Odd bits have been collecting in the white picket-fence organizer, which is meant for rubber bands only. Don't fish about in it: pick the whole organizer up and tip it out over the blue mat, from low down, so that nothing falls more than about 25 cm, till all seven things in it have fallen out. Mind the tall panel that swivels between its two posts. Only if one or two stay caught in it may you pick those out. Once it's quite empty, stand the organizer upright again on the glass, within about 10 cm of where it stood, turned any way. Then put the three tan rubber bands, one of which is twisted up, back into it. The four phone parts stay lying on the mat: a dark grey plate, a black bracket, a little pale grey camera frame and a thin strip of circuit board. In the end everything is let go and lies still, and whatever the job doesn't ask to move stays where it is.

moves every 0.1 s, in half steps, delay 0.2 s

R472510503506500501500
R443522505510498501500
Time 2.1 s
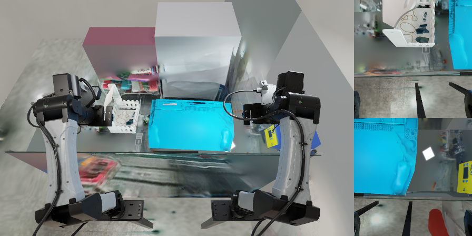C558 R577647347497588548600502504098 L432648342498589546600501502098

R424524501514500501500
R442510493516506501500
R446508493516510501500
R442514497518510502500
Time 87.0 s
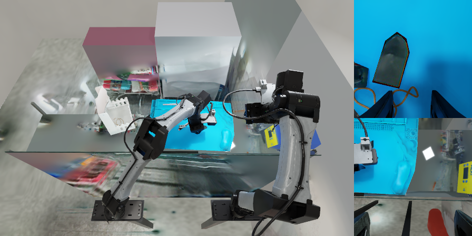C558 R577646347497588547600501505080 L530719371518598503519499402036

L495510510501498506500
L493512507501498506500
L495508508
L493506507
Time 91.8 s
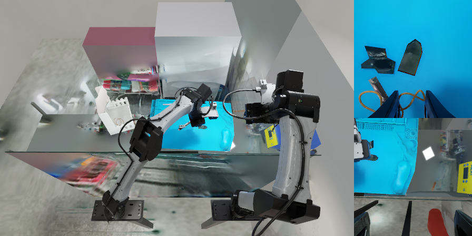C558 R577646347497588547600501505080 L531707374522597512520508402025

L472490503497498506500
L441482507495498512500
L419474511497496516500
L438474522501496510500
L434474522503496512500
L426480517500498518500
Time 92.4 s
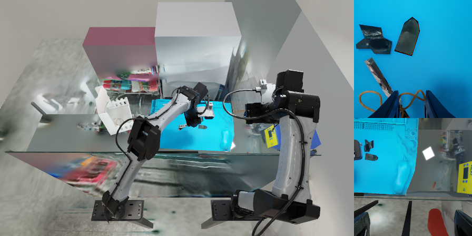C558 R577646347497588547600501505080 L522704373517598508522505402025

L412476520500496520500
L432476524503496514500
L431470526505496514500
L426470521504498516500
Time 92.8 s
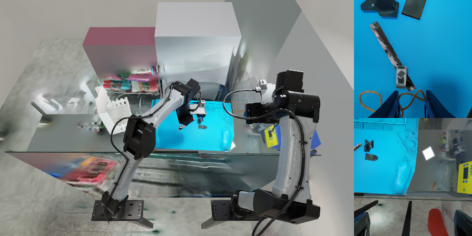C558 R577646347497588547600501505080 L512703373510599505523502403025

L412468522502498520500
L432474524504498516500
L429476526504498516500
L422480519502498518500
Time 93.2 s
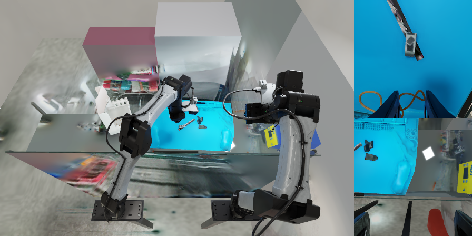C558 R577646347497588547600501505080 L502699375503600503525502403025

L408478520500498520500
L428482521503498516500
L426482521505498514500
L420486519503500516500
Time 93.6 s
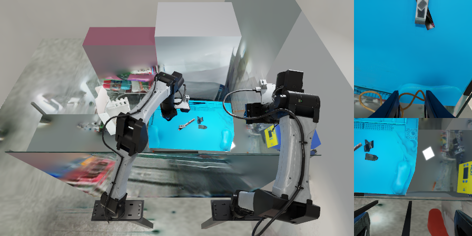C558 R577646347497588547600501505080 L491697376496600500526501404025

L402486513498498520500
L421494509496498518500
L421500511498500518500
L419500511498500518500
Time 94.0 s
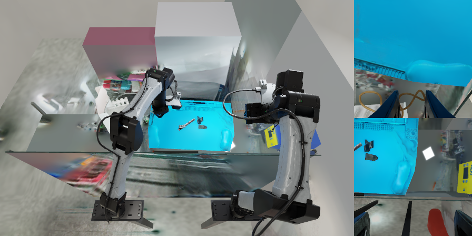C558 R577646347497588547600501505080 L480694378491600501528503404025

L403502507496500520500
L419502507496500518500
L417504504494500518500
L415506502492500519500
